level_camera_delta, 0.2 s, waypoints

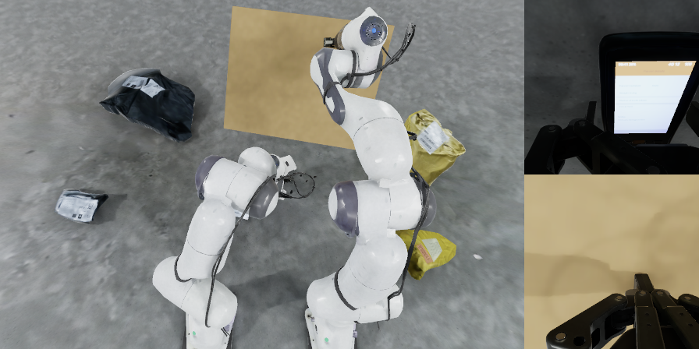R 265 654 940, -1 64 77, -100 0 -2, 0. L 85 1212 734, 15 91 38, -92 0 38, 87. Camera 1220, 1 85 53, 100 -1 0

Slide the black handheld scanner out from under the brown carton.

R506502510500499500501 L501500500500500500459
